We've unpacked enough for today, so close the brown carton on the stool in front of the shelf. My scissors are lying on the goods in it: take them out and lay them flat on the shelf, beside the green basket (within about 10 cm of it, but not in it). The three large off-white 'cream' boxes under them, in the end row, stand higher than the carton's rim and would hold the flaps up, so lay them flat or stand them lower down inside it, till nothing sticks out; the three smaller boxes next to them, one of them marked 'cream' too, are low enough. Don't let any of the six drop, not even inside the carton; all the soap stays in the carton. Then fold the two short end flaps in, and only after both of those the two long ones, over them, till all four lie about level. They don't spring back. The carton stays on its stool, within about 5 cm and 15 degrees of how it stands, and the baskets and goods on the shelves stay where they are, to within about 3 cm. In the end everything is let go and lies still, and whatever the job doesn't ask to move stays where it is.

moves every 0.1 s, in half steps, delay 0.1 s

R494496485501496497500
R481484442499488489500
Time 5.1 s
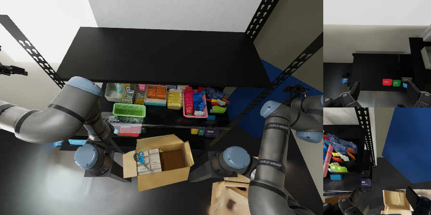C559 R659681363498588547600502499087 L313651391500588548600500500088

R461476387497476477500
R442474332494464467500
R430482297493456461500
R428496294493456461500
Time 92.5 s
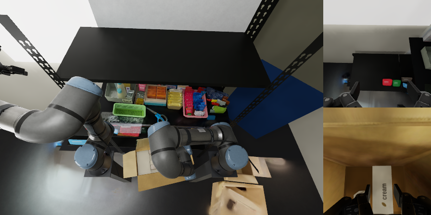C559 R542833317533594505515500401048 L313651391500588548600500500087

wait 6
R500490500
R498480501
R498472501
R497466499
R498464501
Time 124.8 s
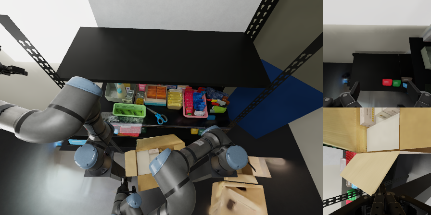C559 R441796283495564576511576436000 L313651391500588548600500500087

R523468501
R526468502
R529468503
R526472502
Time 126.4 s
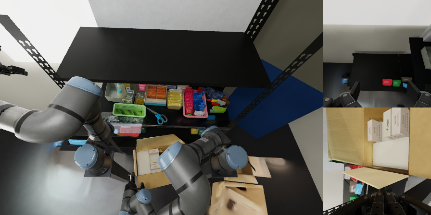C559 R456786287495568573511573433000 L313651391500588548600500500087

R535498515487498500500
R536502517485498501500
R532502517487498500500
R532506517484498499500
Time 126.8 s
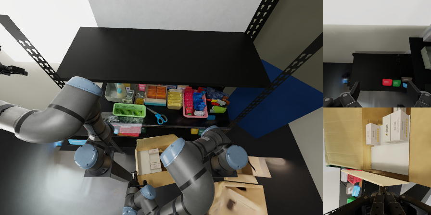C559 R460786288494572570511570429000 L313651391500588548600500500087

R533508519484498499500
R529508516484498499500
R530512518484498499500
R531514520482498500500
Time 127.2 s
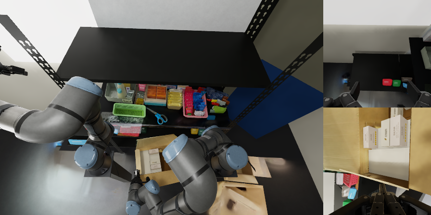C559 R464788290494576565512565425000 L313651391500588548600500500087

R527514517484498499500
R527518517484498499500
R528520519482498500500
R524518517485500501500
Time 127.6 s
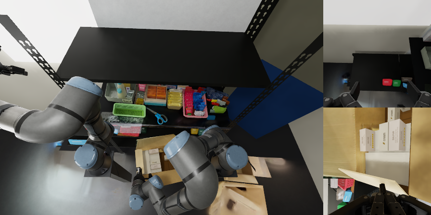C559 R467790293493580559513560421000 L313651391500588548600500500087

R524522517485500501500
R525526514485500501500
R522524511487498500500
R522528511487498500500
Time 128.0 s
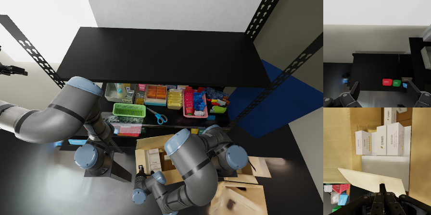C559 R470793295493584554513554417000 L313651391500588548600500500087

R522534511487498500500
R519530510488498499500
R518532509490500498500
R515534508493500499500
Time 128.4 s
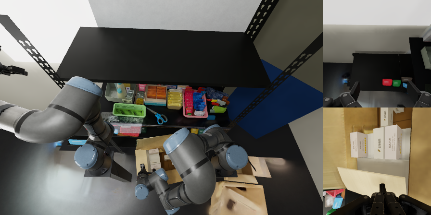C559 R472796296492587549514550414000 L313651391500588548600500500087

R514534506493500499500
R513534504
R511532503
R510530502
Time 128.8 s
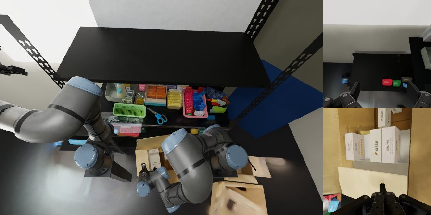C559 R474800296493588547514548413000 L313651391500588548600500500087

R507528501
R505522502
R504516500
R503510501
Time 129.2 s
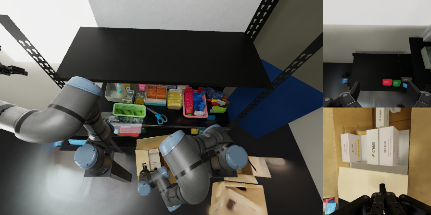C559 R474803297493588547514547413000 L313651391500588548600500500087

R502506499
hold
R502490499
R500476500
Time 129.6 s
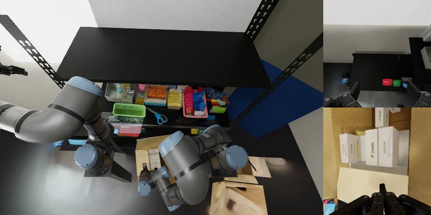C559 R474804297493588547514547413000 L313651391500588548600500500087

R500464500
R500454500
R500462500
R500474500
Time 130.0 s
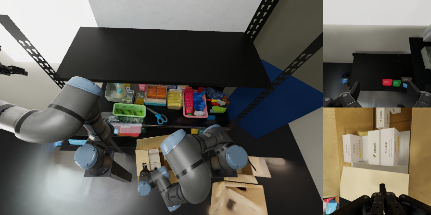C559 R474800297493588547514547413000 L313651391500588548600500500087

R502484499
R502490499
R502494499
R500496500
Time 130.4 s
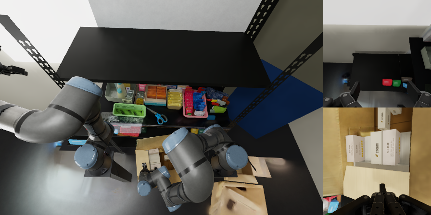C559 R475798297493588547514547413000 L313651391500588548600500500087

hold
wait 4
R505502488
R519504459507502496500
R541506418517502493500
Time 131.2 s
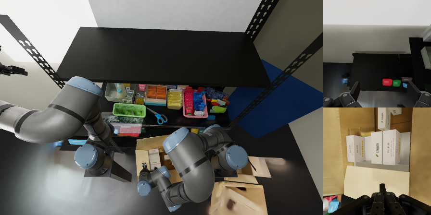C559 R475798296493588547514547413000 L313651391500588548600500500087

R567504377528504492500
R591498346540504495500
R611488329550502501500
R622474328554500508500
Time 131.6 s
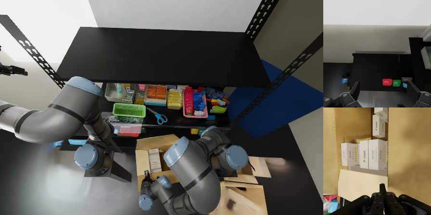C559 R483798280497582557514557419000 L313651391500588548600500500087

R622464341555496514500
R610458366550492519500
R587462398541492517500
R559472435527494513500
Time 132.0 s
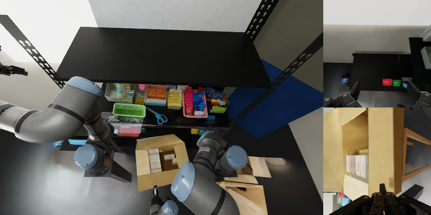C559 R497794262491567574511574434000 L313651391500588548600500500087

R534484462516496510500
R518492482507498505500
R507498492
R503500496
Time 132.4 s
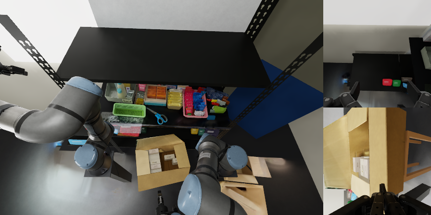C559 R501792257488562577510578439000 L313651391500588548600500500087

hold
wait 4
R499512503
R500524504
R498528505
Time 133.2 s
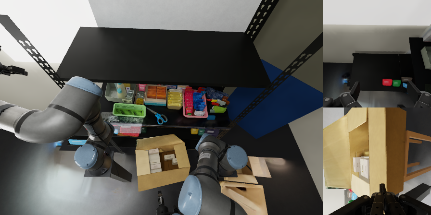C559 R502793257488562578509579439000 L313651391500588548600500500087

R498536505
R498540505
R498538505
R499540507
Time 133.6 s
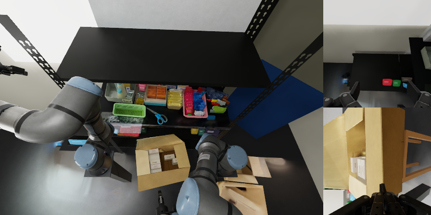C559 R501797258488562578510579439000 L313651391500588548600500500087

R497542508
R499538507
R498538513
R496536518
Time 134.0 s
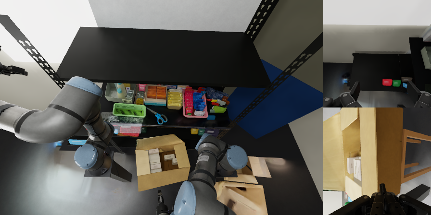C559 R501802259488562578510579439000 L313651391500588548600500500087

R497530520
R495528525
R495528530
R495524530
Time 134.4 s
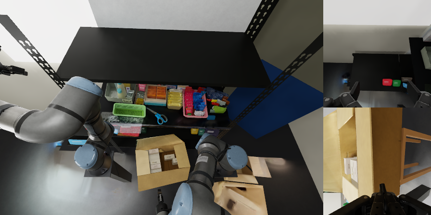C559 R501805261488562578509579439000 L313651391500588548600500500087

R496522531
R495518534
R497500529
R497484524
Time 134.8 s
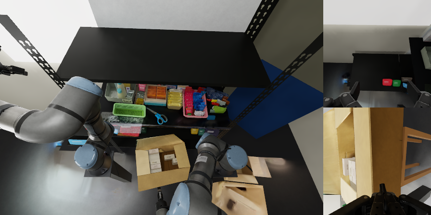C559 R500808265488562578509579439000 L313651391500588548600500500087

R499476516
R497464511
R498458510
R497460508
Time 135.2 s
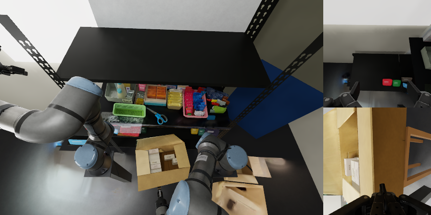C559 R500804267488562578510579439000 L313651391500588548600500500087

R498458510
R498458513497500499500
R498462513
R498460517495500498500
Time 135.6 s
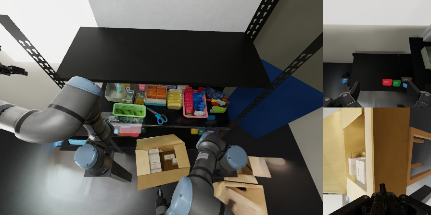C559 R500800268488562577510578439000 L313651391500588548600500500087

R497460520
R497464520
R498464522493500499500
R496462522491500500500
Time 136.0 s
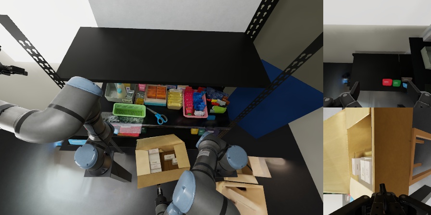C559 R499795270488564576510577437000 L313651391500588548600500500087

R496466522491500500500
R495466525490500498500
R496468527487500498500
R496472527490500498500
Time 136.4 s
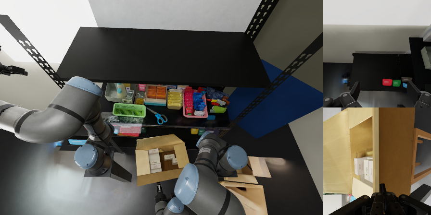C559 R499792273488567573511574434000 L313651391500588548600500500087

R495472530487500498500
R494472532487500498500
R495476530487500498500
R495476534486500498500
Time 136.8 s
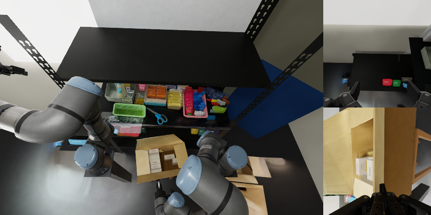C559 R498789276489570570511571431000 L313651391500588548600500500087

R496478536486500498500
R495482534487500498500
R494484537487502498500
R494486539486502498500
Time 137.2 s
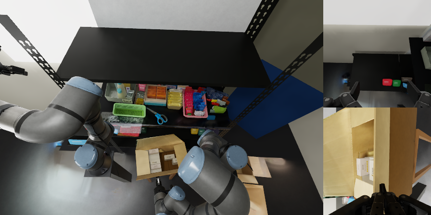C559 R498786280489574567512567427000 L313651391500588548600500500087

R494488537487502498500
R495490539486500498500
R494494541487500498500
R494496537488500499500
